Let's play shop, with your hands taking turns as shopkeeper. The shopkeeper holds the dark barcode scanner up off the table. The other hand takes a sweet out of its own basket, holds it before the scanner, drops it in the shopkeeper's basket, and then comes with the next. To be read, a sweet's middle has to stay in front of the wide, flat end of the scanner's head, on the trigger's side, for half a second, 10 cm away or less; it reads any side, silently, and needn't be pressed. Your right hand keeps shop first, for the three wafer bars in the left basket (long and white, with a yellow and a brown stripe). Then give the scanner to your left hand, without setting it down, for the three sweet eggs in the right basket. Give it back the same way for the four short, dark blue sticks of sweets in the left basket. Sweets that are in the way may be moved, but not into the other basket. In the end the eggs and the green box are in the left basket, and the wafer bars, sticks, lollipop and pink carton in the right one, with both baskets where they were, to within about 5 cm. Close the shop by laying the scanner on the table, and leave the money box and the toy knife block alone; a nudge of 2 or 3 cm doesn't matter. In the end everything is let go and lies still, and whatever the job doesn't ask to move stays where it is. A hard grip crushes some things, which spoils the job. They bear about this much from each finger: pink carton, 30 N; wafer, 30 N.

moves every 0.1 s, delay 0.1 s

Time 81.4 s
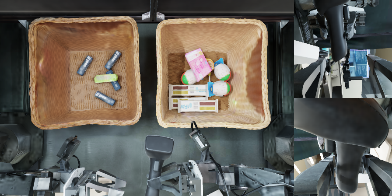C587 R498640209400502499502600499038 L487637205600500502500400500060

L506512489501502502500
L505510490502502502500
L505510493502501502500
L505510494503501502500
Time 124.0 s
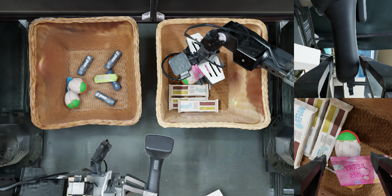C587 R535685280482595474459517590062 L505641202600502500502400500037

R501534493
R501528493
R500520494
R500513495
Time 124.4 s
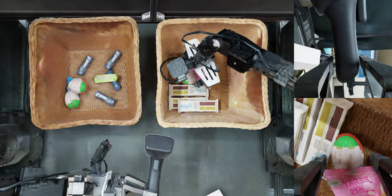C587 R535694279483595474460517590062 L505641202600502500502400500037

R500509496
R500507496
R500506496
R500506496
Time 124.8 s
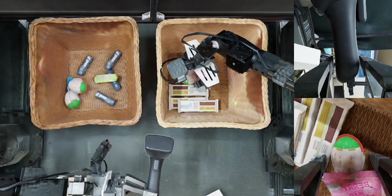C587 R536695279483595474461517590062 L505641202600502500502400500037

R500506496
R500505497499499499460
R500503498500499499460
R500501499500499499460
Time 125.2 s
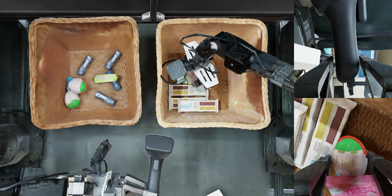C587 R535696278484595473460518590047 L505641202600502500502400500037

R500501501500500500460
R500501501500500500460
R500501501500500500460
R497489500
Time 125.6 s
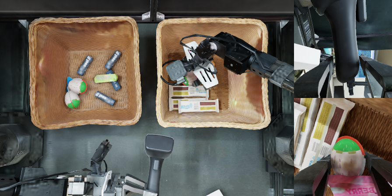C587 R535696277484595473460519590044 L505641202600502500502400500037

R493478499500501500490
R498466494499504501490
R503456490499507503490
R503464493500506504490
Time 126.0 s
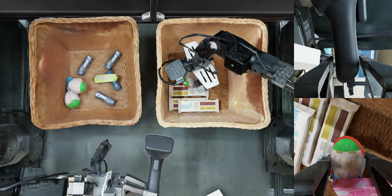C587 R536689275484595472463521590044 L505641202600502500502400500037

R501479497500503503490
R500490500
R500493500
R500493501
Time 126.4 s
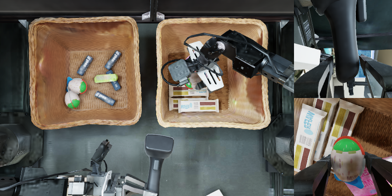C587 R536686274483594471463521591044 L505641202600502500502400500037

R500493501
R500494502
R500497501
hold
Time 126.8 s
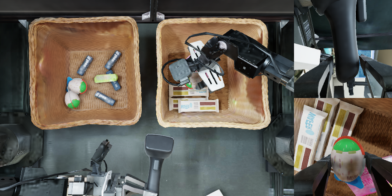C587 R536684274482594472464520591044 L505641202600502500502400500037

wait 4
R515486491498505502490
R530473481496510503490
R540464476495514504490
R542463472494515504490
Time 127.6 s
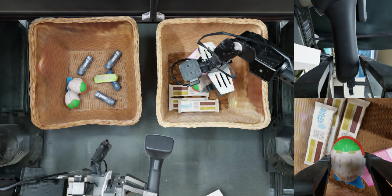C587 R542678270477593471471522593044 L505641202600502500502400500037

R530464473494515503490
R518464473493514503490
R495462475493513504490
R479460478493513504490
